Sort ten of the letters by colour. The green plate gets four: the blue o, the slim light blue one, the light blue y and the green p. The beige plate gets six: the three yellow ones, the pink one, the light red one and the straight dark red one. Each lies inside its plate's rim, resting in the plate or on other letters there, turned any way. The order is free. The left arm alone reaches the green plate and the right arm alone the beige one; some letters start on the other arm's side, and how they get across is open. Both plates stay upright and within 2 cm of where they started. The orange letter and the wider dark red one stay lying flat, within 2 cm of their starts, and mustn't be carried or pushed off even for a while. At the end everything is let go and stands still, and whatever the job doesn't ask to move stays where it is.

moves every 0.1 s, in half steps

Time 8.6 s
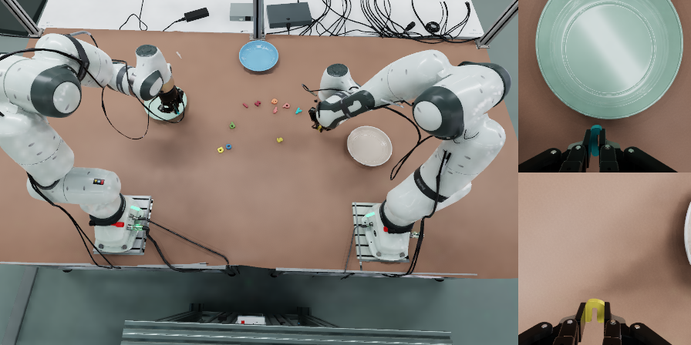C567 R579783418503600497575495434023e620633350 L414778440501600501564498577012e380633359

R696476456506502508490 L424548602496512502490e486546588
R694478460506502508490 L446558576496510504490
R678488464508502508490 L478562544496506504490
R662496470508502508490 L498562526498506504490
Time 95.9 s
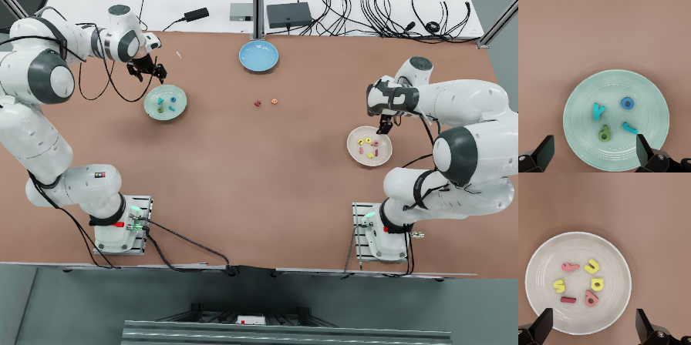C567 R630763413499600500508500600089e623627317 L392764464499600499599501488089e372635365

hold
hold
hold
hold
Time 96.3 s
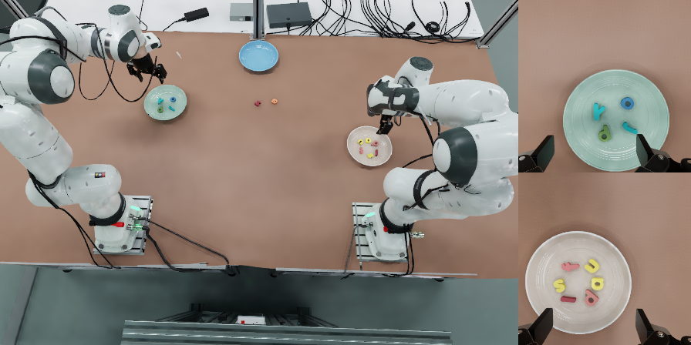C567 R630763413500600500508500600089e623627317 L392764464499600499599501488089e372635365

done
